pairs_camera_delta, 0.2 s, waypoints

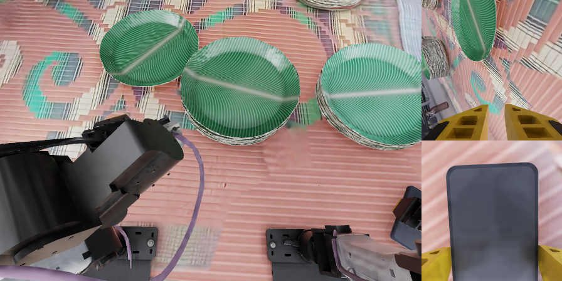R 473 179 476, 20 4 98, 82 54 -19, 70. L -154 -19 378, -19 -49 85, 20 83 52, 13. Camera 557, -2 -35 -94

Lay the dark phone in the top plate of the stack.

R: position x=+4 y=-2 z=-4 rotation rx=+0.5 ry=+1.2 rz=-0.4 grip=-6 | L: position x=+0 y=+0 z=+0 rotation rx=+0.1 ry=+0.0 rz=+0.0 grip=-1
